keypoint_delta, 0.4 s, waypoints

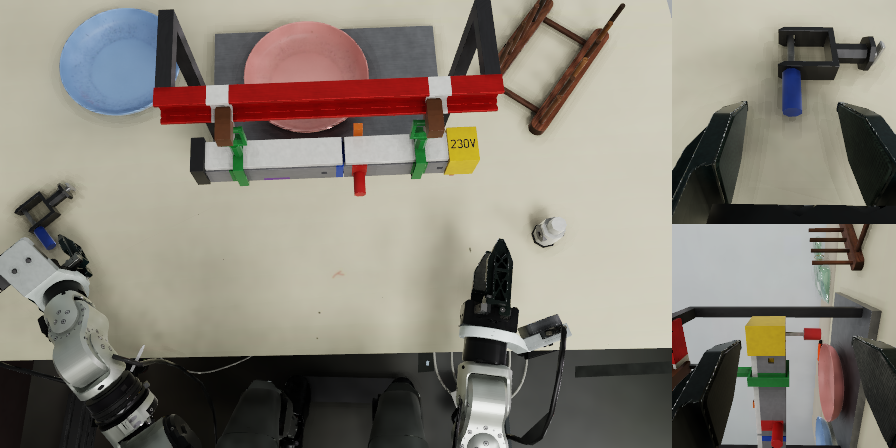R 191 692 165, 17 -2 98, 1 100 2, 62. L -401 789 189, -55 50 67, 75 -6 66, 50. Camera 830, 0 96 28, 100 0 0

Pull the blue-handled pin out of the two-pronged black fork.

R500500500499495500500504500 L478530530497499497506499506
